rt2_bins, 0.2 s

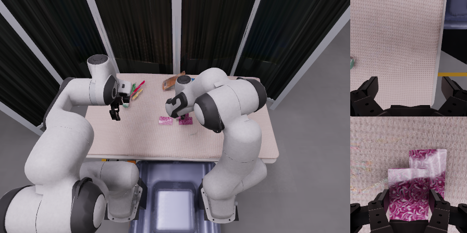R 452 -60 44, 0 -1 -100, -100 0 0, 52. L 319 256 288, -5 2 -100, -100 -3 5, 85. Camera -168 -29 1101, 49 1 -87, 1 -100 -1

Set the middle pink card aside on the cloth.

0 140 136 128 128 128 128 136 128 128 128 128 128 128 0
